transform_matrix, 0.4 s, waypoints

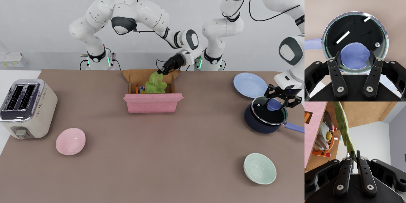R 322 16 150, 68 -73 8, 11 20 97, 9. L 528 561 150, 0 0 -100, -57 -82 0, 62. Camera 1052 -32 900, -58 1 -81, 0 100 2
right matrix: 0.722 0.107 0.684 0.322 0.658 0.202 -0.726 0.016 -0.216 0.973 0.075 0.150; gripper: 0.009
left matrix: 0.823 -0.567 0.002 0.528 -0.567 -0.823 0.000 0.561 0.002 -0.001 -1.000 0.150; gripper: 0.062

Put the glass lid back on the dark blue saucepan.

right matrix: 0.724 0.121 0.679 0.320 0.646 0.223 -0.730 0.018 -0.239 0.967 0.083 0.124
left matrix: 0.826 -0.564 -0.001 0.524 -0.564 -0.826 -0.001 0.562 0.000 0.002 -1.000 0.122; gripper: 0.021
